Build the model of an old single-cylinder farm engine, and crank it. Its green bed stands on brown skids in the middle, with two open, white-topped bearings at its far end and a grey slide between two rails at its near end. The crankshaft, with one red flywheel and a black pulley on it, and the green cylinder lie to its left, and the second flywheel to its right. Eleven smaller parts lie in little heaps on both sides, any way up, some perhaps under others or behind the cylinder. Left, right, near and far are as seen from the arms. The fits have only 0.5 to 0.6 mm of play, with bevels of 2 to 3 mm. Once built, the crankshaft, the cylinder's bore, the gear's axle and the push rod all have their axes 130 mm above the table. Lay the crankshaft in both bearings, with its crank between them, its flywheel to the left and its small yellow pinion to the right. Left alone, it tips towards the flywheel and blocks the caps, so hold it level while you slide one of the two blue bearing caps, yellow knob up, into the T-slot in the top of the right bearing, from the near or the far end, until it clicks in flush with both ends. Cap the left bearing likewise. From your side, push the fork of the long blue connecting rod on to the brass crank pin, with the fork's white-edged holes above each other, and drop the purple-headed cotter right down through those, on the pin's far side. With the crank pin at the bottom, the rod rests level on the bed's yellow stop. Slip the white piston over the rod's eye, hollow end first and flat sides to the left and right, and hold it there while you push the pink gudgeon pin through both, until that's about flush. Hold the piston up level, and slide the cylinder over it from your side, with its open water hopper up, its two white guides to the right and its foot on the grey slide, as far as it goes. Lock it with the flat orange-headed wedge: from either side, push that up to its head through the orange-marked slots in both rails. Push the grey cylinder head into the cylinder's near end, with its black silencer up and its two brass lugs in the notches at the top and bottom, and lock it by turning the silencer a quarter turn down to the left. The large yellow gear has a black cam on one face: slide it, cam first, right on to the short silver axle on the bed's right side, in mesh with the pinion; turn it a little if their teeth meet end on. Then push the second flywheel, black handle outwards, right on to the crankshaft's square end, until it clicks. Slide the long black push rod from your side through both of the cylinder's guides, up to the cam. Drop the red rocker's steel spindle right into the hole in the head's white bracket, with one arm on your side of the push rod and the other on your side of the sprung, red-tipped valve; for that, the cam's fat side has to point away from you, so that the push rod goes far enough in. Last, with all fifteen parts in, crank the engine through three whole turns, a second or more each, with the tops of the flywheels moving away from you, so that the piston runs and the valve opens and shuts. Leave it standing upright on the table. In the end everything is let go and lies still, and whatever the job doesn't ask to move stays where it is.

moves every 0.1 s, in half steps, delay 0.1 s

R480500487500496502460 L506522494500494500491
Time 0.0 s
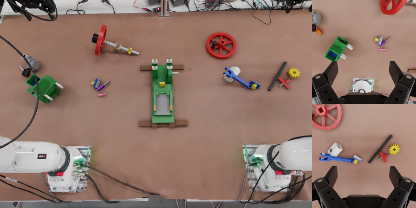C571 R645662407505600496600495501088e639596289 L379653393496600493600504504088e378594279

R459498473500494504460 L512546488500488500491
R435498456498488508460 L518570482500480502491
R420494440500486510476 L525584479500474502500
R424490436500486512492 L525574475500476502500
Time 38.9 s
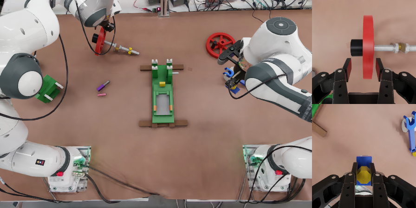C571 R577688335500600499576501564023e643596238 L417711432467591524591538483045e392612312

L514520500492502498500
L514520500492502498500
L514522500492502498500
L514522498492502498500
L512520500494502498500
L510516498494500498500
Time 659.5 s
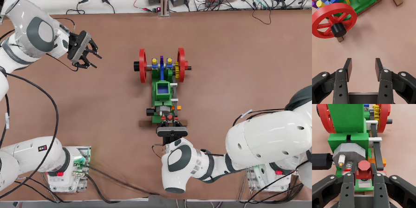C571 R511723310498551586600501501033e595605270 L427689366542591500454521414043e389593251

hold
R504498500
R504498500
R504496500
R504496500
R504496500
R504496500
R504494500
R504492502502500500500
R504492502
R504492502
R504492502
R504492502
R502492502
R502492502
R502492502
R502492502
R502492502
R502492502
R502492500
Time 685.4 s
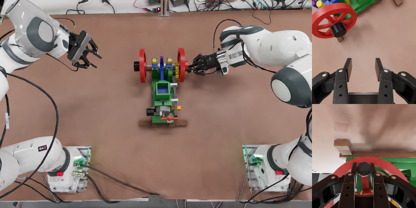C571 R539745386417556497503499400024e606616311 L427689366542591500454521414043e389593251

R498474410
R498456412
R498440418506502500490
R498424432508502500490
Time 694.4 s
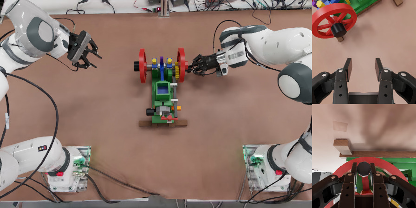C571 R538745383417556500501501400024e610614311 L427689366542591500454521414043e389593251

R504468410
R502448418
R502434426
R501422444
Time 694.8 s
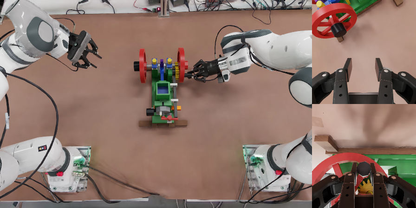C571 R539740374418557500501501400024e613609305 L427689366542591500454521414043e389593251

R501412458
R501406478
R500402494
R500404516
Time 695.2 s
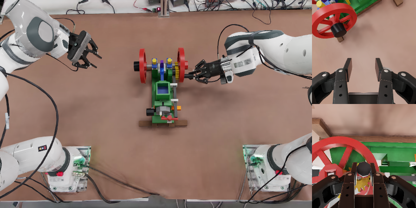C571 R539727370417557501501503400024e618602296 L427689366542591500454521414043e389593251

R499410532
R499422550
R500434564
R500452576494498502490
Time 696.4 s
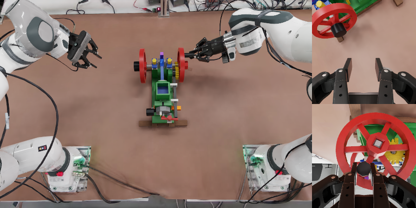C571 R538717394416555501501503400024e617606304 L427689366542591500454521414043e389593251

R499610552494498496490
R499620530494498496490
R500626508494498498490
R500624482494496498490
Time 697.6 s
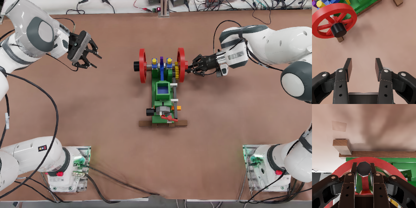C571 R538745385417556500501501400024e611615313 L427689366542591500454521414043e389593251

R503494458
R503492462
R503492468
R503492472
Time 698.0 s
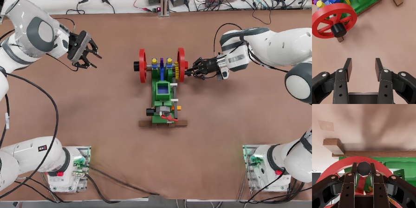C571 R538744381417556500501501400024e612613311 L427689366542591500454521414043e389593251

R503490474
R503490474
R503488476
R503490480
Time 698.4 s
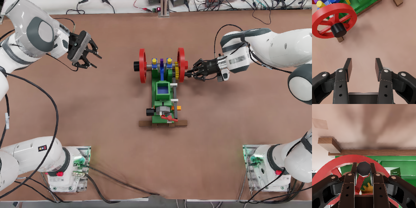C571 R538743378417556500501500400024e613612310 L427689366542591500454521414043e389593251

R502494484
R502496490
R502498492
R502498494
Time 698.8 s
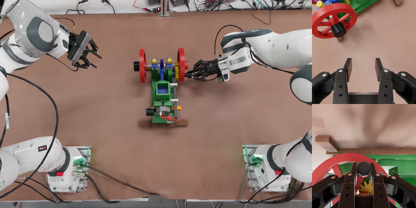C571 R538742377417556500501500400024e613611309 L427689366542591500454521414043e389593251

R502498494
R502498494
R502498494
R502498494
R502498494
R502498494
R502500494
R502500496
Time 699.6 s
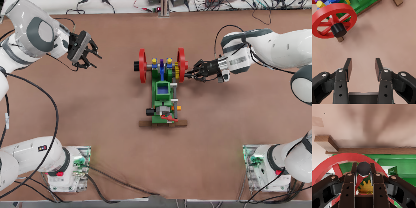C571 R538742377417556499501501400024e613611308 L427689366542591500454521414043e389593251

hold
hold
hold
R502502498500500500528
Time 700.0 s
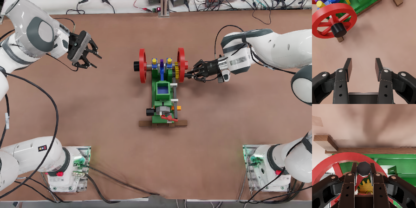C571 R538742376417556499501501400024e613610308 L427689366542591500454521414043e389593251

R502502498500500500528
R502502498500500500528
R506502502500500498520
R512506508500502498506
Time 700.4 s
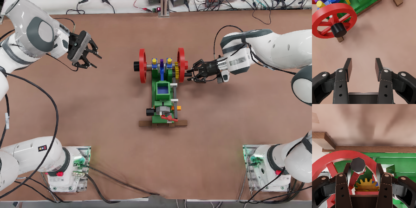C571 R537741375417555498503501400052e613610308 L427689366542591500454521414043e389593251

R514506510
R514508510
R514508510
R514508510
R514508510
R514508510
R514508510
R512508508
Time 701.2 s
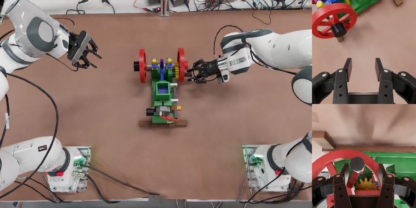C571 R538741375417556499502501400052e613610308 L427689366542591500454521414043e389593251

R508506506
R504506504
R500504502
R500504502
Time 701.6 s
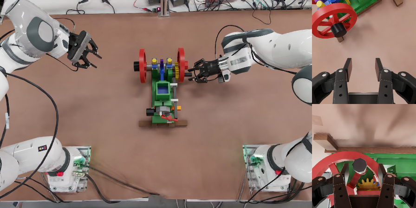C571 R539742376417556499501501400052e614610308 L427689366542591500454521414043e389593251

R500504500
R500504500
R500504502
R500504502
R498504502
R500504502
R498504502
R498504502
R508498502
R518490502
R532480501
R542470499
R556454495
R564442492
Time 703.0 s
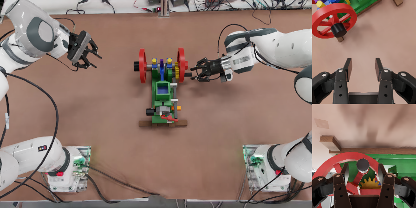C571 R544740378418557501500502400052e616608306 L427689366542591500454521414043e389593251

R574420490
R578404488
R572396486494500500500
R562396486494500500500
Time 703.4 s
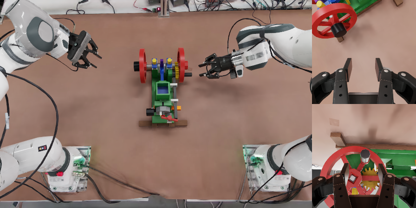C571 R556729379417556501501503400052e623603300 L427689366542591500454521414043e389593251

R546408483494500500500
R536422483492500500500
R522452485492498500500
R512474486492498500500
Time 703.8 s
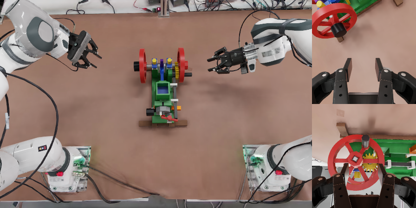C571 R562717378417556501501504400052e629598292 L427689366542591500454521414043e389593251

R504492490492498498500
R502500492492498498500
R500500494494498498500
R500498494494498498500
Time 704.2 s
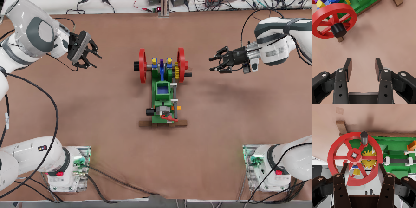C571 R563716377417555501501503400052e630597291 L427689366542591500454521414043e389593251

R500498496494498498500
R500498496494498498500
R500498496494498498500
R500498496494498498500
R500498496494498498500
R500496498
R500494502
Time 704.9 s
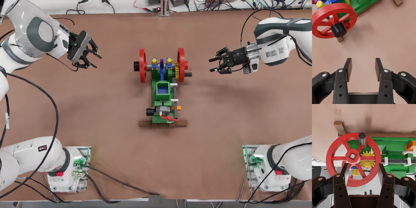C571 R563716376417556499502501400052e630597291 L427689366542591500454521414043e389593251

R498494504
R498494506
R498494506
R498494506
R498494506
R498494506
R498494506
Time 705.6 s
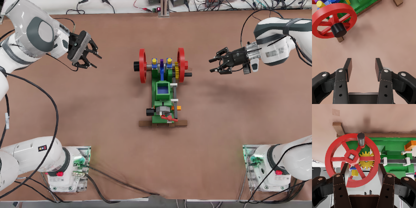C571 R563716376417556499502500400052e630597291 L427689366542591500454521414043e389593251

R500494506
R500496504
hold
hold
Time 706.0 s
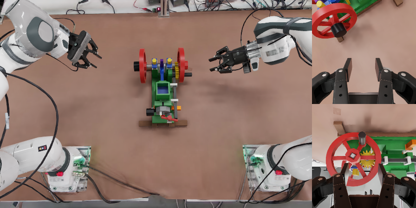C571 R563715377417556499502501400052e630597291 L427689366542591500454521414043e389593251

hold
hold
hold
hold
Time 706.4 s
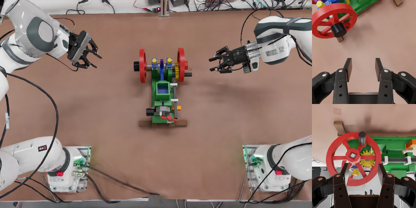C571 R563715377417556499502501400052e630597291 L427689366542591500454521414043e389593251

done
